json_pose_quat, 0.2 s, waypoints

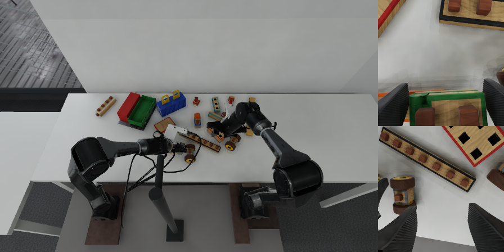R 255 -172 161, 15 27 -95, 2 -96 -27, 51. L 263 35 38, 45 -14 -88, -31 -95 0, 72. Camera -175 -37 889, 54 0 -84, 0 -100 0
{"right": {"position": [0.255, -0.172, 0.161], "rotation": [0.138, -0.987, -0.001, -0.078], "gripper": 0.051}, "left": {"position": [0.263, 0.035, 0.038], "rotation": [0.036, 0.958, -0.155, 0.239], "gripper": 0.072}}

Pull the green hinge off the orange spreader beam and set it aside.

{"right": {"position": [0.254, -0.172, 0.161], "rotation": [0.137, -0.987, -0.003, -0.080]}, "left": {"position": [0.263, 0.035, 0.039], "rotation": [0.042, 0.958, -0.151, 0.240], "gripper": 0.032}}
